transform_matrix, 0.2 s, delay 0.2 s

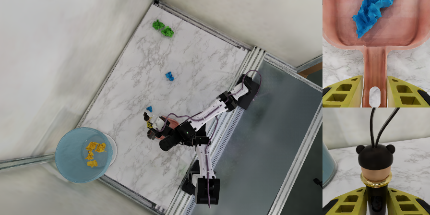R 380 153 210, 91 -9 -40, -11 -99 -4, 22. L 173 121 43, 42 8 -90, 15 -99 -1, 25. Camera 282 197 1344, 7 -12 -99, -87 -49 0
right matrix: 0.390 -0.111 0.914 0.380 -0.081 -0.993 -0.087 0.153 0.917 -0.040 -0.396 0.210; gripper: 0.022
left matrix: 0.893 0.154 0.423 0.173 0.135 -0.988 0.076 0.121 0.429 -0.011 -0.903 0.043; gripper: 0.025

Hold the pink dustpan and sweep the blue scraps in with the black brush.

right matrix: 0.392 -0.158 0.906 0.375 -0.045 -0.987 -0.153 0.148 0.919 0.020 -0.395 0.189; gripper: 0.000
left matrix: 0.888 0.146 0.437 0.172 0.117 -0.989 0.093 0.125 0.445 -0.031 -0.895 0.052; gripper: 0.014
